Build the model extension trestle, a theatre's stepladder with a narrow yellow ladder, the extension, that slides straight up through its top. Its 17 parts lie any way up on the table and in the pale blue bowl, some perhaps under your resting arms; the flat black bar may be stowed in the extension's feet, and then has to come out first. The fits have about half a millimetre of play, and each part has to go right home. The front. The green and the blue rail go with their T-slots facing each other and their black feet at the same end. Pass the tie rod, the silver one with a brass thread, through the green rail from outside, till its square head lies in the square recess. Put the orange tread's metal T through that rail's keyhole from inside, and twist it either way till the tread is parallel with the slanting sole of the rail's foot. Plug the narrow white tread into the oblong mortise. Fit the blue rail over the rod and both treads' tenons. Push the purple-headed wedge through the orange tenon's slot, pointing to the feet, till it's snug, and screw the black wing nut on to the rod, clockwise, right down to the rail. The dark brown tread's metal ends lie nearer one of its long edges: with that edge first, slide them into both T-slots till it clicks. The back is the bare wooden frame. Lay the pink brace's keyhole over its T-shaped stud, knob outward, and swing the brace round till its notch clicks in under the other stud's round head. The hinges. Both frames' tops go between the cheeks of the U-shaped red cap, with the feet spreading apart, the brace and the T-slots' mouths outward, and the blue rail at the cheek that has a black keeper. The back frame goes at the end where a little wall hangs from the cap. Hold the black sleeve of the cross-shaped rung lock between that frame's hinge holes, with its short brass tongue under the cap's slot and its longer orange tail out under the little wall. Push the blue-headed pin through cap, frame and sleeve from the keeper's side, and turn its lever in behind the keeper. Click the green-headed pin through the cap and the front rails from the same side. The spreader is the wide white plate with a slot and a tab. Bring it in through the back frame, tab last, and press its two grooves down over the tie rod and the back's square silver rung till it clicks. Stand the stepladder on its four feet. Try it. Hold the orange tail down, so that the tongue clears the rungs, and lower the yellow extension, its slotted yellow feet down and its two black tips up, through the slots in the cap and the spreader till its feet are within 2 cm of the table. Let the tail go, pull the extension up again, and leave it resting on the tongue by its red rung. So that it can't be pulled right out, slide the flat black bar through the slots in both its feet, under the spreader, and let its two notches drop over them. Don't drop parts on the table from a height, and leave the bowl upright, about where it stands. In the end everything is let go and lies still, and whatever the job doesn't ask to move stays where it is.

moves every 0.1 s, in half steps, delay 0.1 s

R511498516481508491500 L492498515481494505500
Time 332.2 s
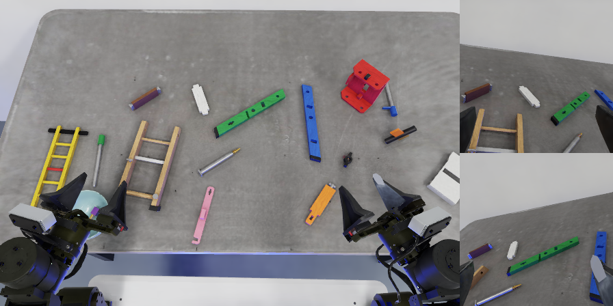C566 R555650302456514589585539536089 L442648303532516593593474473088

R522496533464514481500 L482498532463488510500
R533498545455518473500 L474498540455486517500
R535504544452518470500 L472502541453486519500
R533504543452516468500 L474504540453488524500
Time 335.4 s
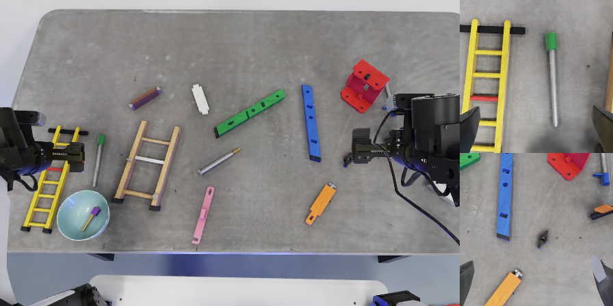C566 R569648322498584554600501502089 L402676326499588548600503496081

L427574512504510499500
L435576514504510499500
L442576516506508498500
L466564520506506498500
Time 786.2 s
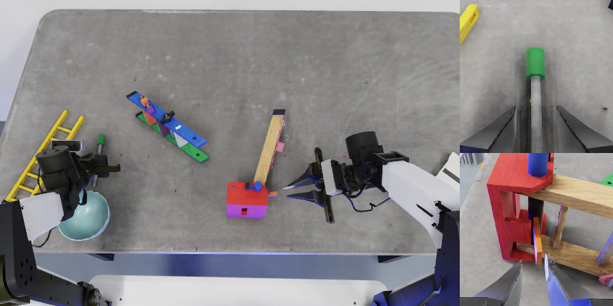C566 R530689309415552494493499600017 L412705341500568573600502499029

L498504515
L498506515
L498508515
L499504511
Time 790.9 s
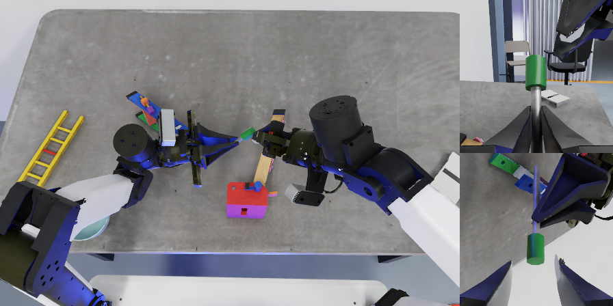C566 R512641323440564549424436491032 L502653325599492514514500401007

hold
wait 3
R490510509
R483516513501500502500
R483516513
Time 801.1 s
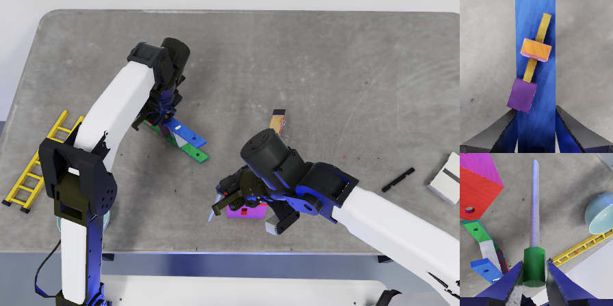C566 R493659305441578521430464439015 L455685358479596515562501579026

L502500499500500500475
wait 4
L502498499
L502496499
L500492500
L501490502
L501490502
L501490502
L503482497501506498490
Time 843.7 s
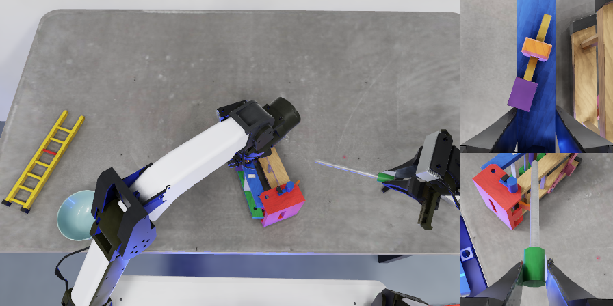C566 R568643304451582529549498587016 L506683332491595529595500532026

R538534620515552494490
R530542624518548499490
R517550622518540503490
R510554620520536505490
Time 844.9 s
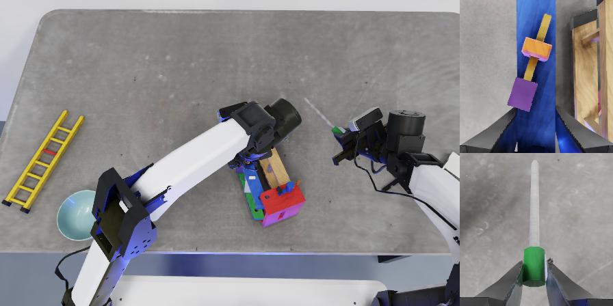C566 R559694346458565563584502554016 L506684331490596528595501531026

R492564517513508503490 L497498505
R500548515513508501490 L497498505
R507520517510508499490 L497498505
R510502514507506496490 L497498503
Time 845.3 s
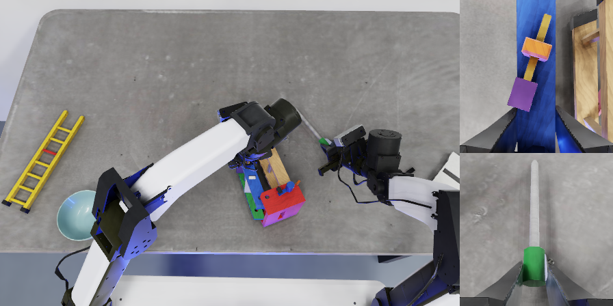C566 R557703346457563565585503553016 L506684331490596528595501531026

R510490514507506496490 L497498503
R511492511507506496490 L499498502
R511494511505506496490 L499498502
R511494511505504495490 L497498503
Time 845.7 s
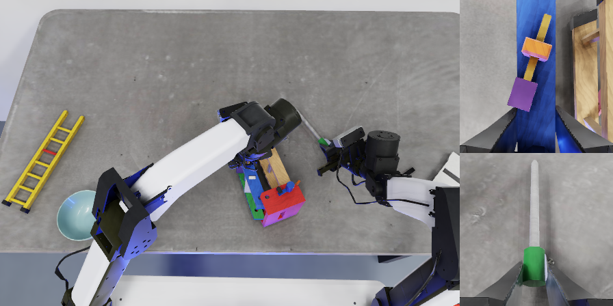C566 R557703347457562566585503552016 L506684331490596528595501531026

R511494511505504495490 L497498505
R511496511505504495490 L497498505
R511496509505506495490 L497498503
R511496509505506495490 L499498502
R511496509505504495490 L499498502
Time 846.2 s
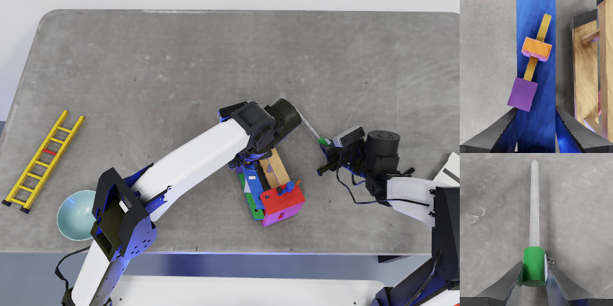C566 R557703347458562566585503552016 L506684331490596528595501531026

R511494509505504496490 L497498503
R511496509505504496490 L497498505
R511496509505504496490 L497498503
R511496509505504496490 L499498502
R511496509505504496490 L499498502
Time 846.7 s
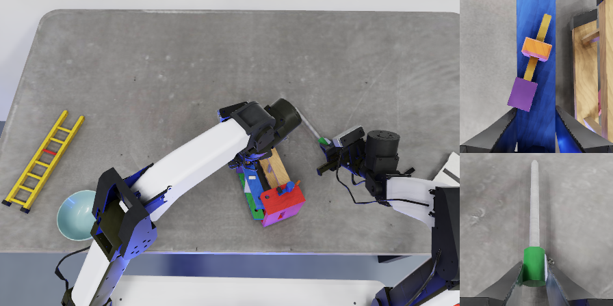C566 R557703347458562566585503552016 L506684331490596528595501531026

R511496509505504496490 L497498503
R510496507503504497490 L497498505
R510496507503504497490 L497498503
R510496507503504495490 L499498502
R510496507505504495490 L499498502
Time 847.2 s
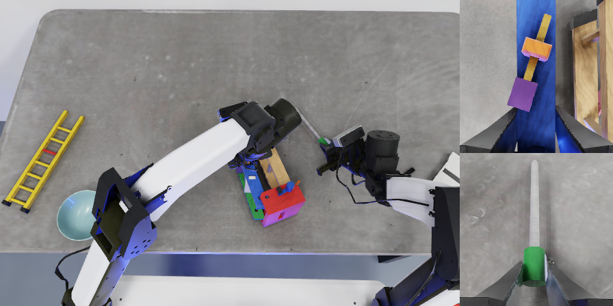C566 R557703347458562566585503552016 L506684331490596528595501531026

R511496509505504496490 L497498503
R511496509505504496490 L497498505
R511496509505504496490 L497498505
R511496509505504496490 L499498502
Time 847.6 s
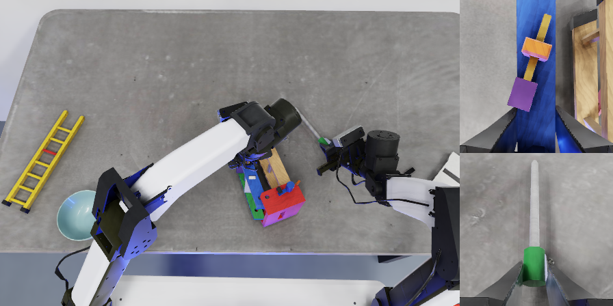C566 R557702347458562566585503552016 L506684331490596528595501531026

R511496509505504496490 L499498502
R510504507503504495490 L497498503
R510512507503504495490 L497498505
R512514507505504496490 L497498503
R511512509505504496490 L499498502
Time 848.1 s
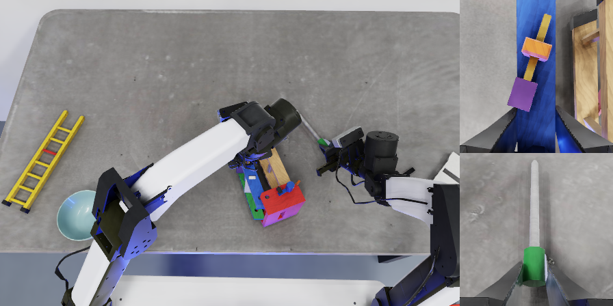C566 R557705347458562566585503552016 L506684331490596528595501531026

R511510511505504496490 L499498502
R511506511505504496490 L497498503
R511504509507504496490 L497498505
R511504509505504496490 L499498502
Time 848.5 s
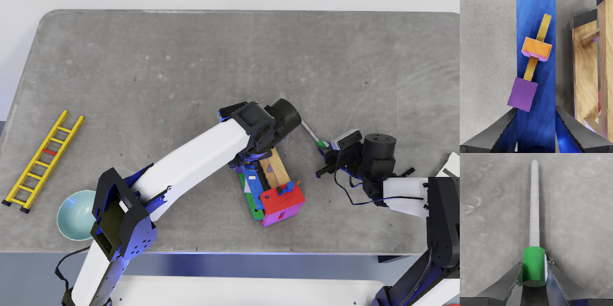C566 R557707347458562566585503552016 L506684331490596528595501531026

R511502509505504496490 L497498503
R511498509505504495490 L497498503
R512498507505504495490 L497498503
R512498507503504495490 L499498502
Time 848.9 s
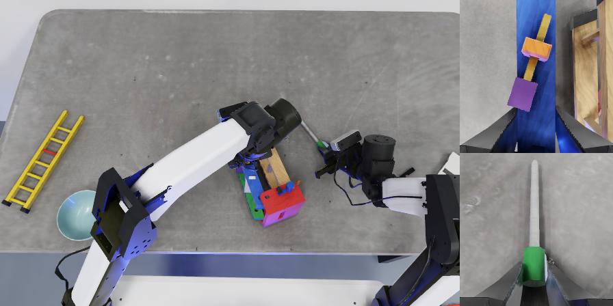C566 R557708347457562566585503552016 L506684331490596528595501531026

R512498507503506495490 L499498502
R512498507503506495490 L499498502
R513498509505504495490 L497498503
R510498507503504495490 L497498503
R510498507503504495490 L499498502
R512498507503504495490
R512498507505504495490 L499498502
R510498507503504495490 L497498503
R510498507503506497490 L497498503
R510498507503506497490
R510498507505504495490 L499498502
R511498509505504495490
R511498509505504495490
R510498507505504495490
R510498507503504495490
R513498509505504495490
R510498507503504495490
R510498507503504497490
R510498507503504497490
R510498507505504495490
R510498507505504495490
R512498507505504495516
R513498509505504495516
R510498507503504495513
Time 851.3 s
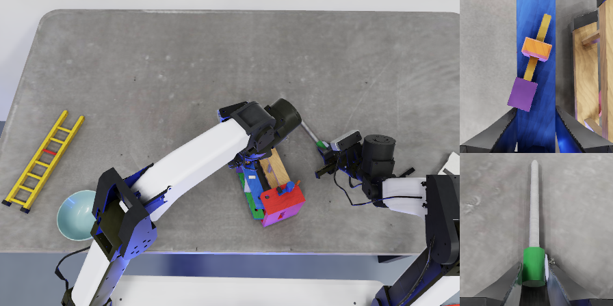C566 R557708347457562566585503552029 L506683331490595528595501531026

R511498509503506495500
R513498509503506495500
R513498509505504495500
R511498509505504495500
R515476502505504496500
R519454495505504496500
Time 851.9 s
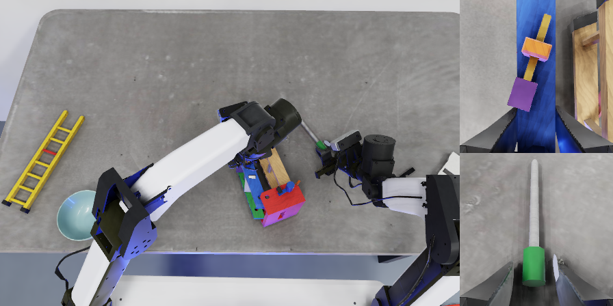C566 R557707347458562566585503552030 L506683331490595529595501531026

R520440490503504495500
R517442485501504496500
R503432472496506495500
R490418463495506495500
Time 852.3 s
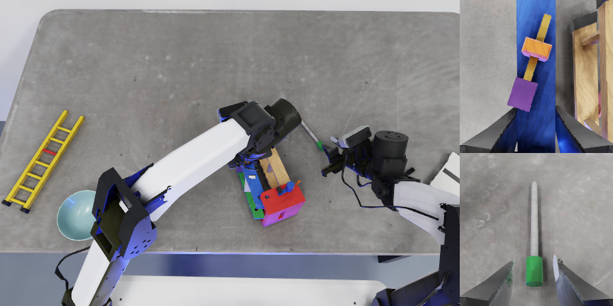C566 R557691342458561567585502552030 L506683331490595529595501531026

R474418445490508494509
R468430430486510494509
R466448414483512492513
R469458409483514492508
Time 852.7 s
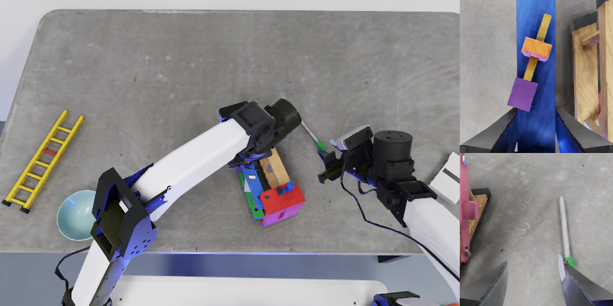C566 R549678330459566563586504551041 L506683331490595529595501531026

R473474402485516492506
R477484396487516491500
R481504393491518490500
R486520396495518489500
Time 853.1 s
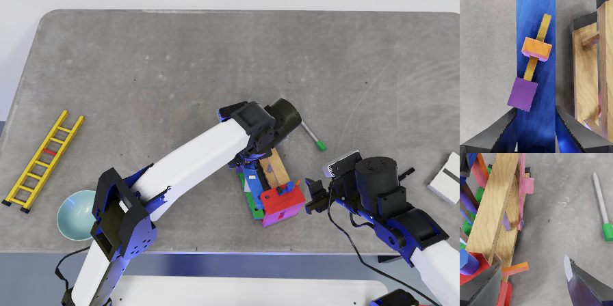C566 R541674308463573558587506549047 L506683331490595529595501531026

R483544417504520491500
R479556439512522492500
R480552481516520498500
R482536517518518503500
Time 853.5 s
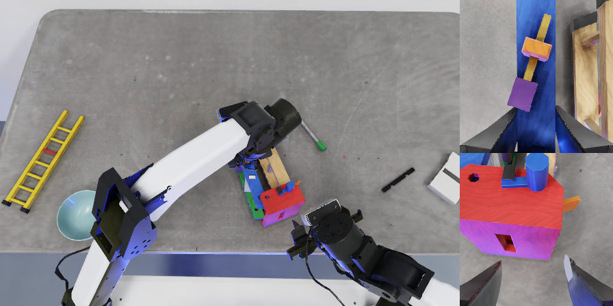C566 R536686292471575559590500544047 L506683331490595529595501531026

R489512528514512506500
R496492522512508505500
R501484518511506503500
R504488515508506500500
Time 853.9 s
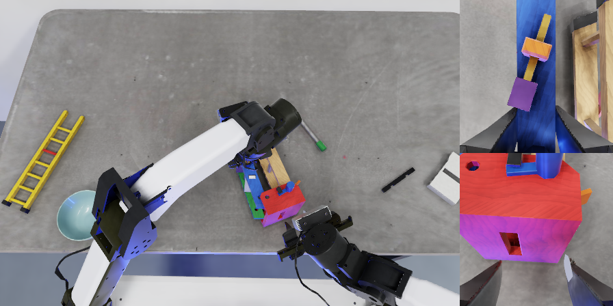C566 R534689294470573561591502542047 L506683331490595529595501531026

R506488515508506500500
R506488513508506500500
R506488515508506500500
R506488515508506500500
R506488515508506500500
R506488513508506500500
R506488513508506500500
R505490511506506500500
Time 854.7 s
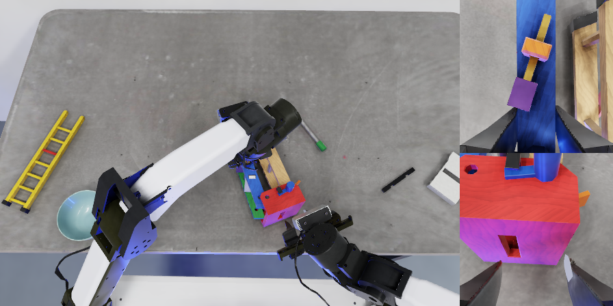C566 R534689294471573563591501541047 L506683331490595529595501531026

R503490510506504500500
R503490510506504500500
R503490510504504501500
R503490510504504501500
R503492510504504501500
R502492508504504501500
R502492508
R502492508
R502492508
R502492508
R502492508
R502492508
R499494504
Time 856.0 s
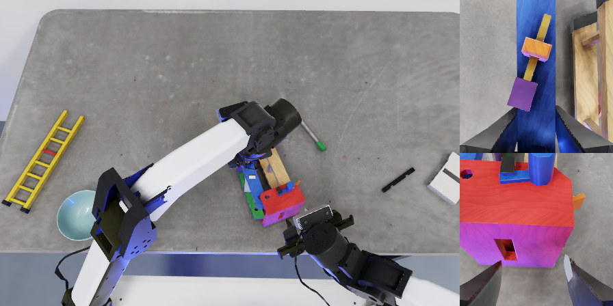C566 R534688295472572564592500540047 L506683331490595529595501531026

R501496502
hold
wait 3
R499510511
R497518518502504499500
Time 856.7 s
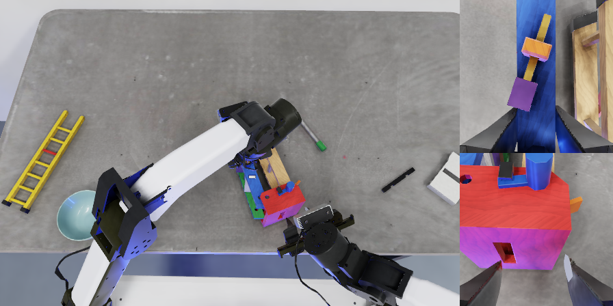C566 R534688296472571565592501538047 L506683331490595528595501531026

R497518513
R497516511
R497514513
R497516511
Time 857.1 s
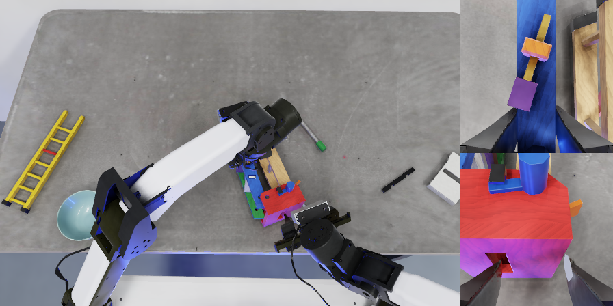C566 R534691299474570566593500536047 L506683331490595528595501531026

R496514507
R496514507
R496514507
R494514508
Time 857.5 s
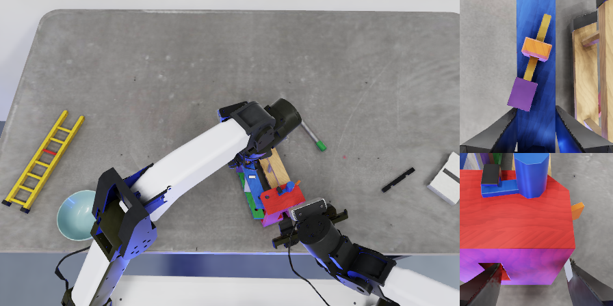C566 R533693301474570566593500536047 L506683331490595528595501531026

R496512507
R499508502
R499506498
R499506498498498501460
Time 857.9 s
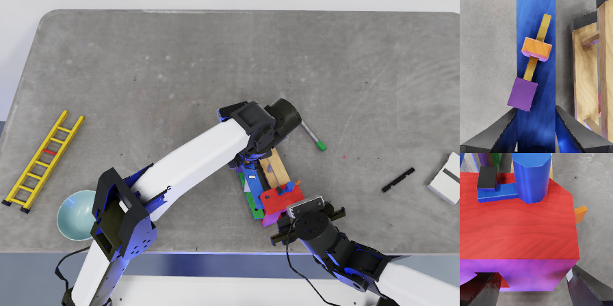C566 R532694302474570566593501536047 L506683331490595528595501531026

R499506498498498501460
R501506498498498499460
R501506498498498499460
R501506498498498499460
